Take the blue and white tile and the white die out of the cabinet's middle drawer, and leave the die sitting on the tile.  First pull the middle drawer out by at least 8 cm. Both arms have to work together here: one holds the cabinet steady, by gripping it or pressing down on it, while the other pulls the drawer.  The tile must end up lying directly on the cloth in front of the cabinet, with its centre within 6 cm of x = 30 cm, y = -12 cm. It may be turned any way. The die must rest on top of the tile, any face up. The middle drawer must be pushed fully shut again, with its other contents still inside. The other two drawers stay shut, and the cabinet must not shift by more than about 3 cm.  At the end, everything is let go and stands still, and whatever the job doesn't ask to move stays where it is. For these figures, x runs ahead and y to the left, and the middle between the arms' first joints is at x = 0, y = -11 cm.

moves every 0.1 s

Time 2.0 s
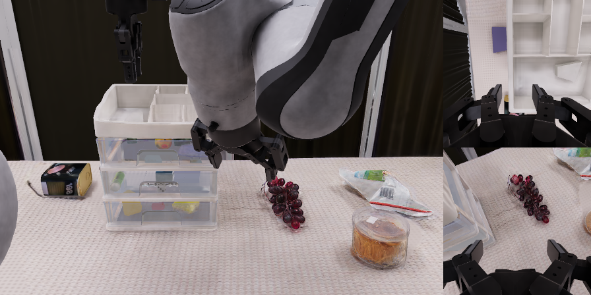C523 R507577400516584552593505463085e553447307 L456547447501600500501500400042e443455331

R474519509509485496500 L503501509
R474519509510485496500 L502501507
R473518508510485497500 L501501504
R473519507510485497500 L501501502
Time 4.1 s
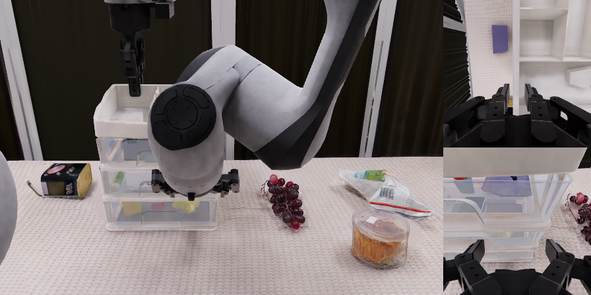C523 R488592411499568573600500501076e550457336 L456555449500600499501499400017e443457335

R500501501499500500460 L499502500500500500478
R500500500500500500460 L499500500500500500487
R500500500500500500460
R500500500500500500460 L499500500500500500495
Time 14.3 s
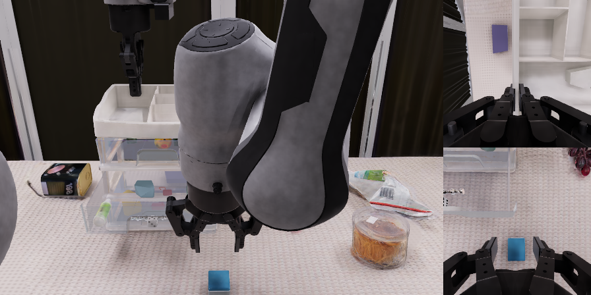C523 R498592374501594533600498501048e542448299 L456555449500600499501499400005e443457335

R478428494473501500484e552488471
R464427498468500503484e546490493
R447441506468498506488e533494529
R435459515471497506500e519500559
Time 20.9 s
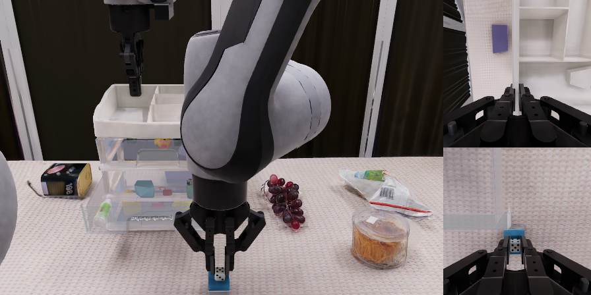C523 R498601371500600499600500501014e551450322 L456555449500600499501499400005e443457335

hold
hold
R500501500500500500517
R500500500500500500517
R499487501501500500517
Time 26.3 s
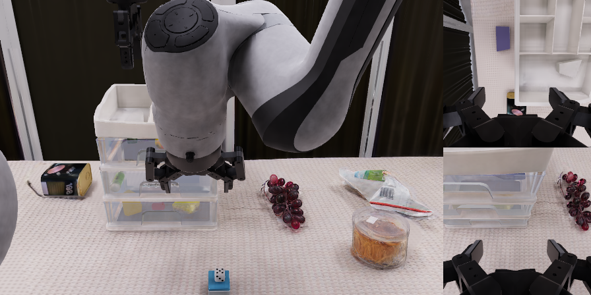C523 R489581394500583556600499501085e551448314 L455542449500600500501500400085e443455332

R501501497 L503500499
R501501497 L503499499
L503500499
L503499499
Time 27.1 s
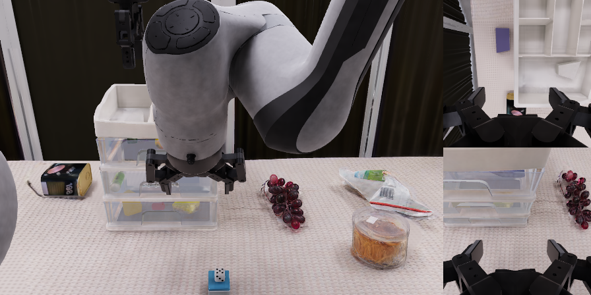C523 R489581394500583556600499501085e551448314 L456542449500600500501500400085e443455332

hold
hold
hold
hold
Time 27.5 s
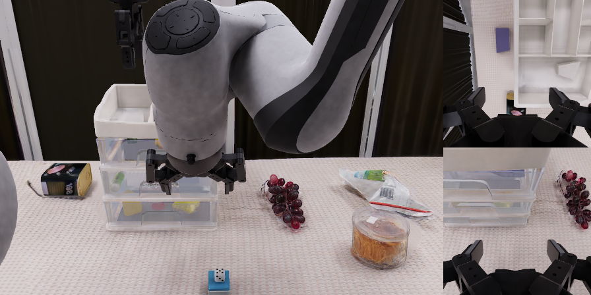C523 R489581394500583556600499501085e551448314 L456542449500600500501500400085e443455332

hold
hold
hold
hold
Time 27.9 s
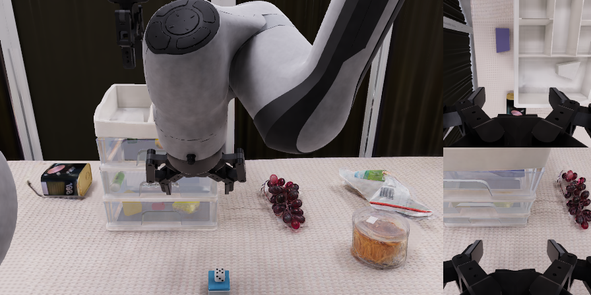C523 R489581394500583556600499501085e551448314 L456542449500600500501500400085e443455332

done
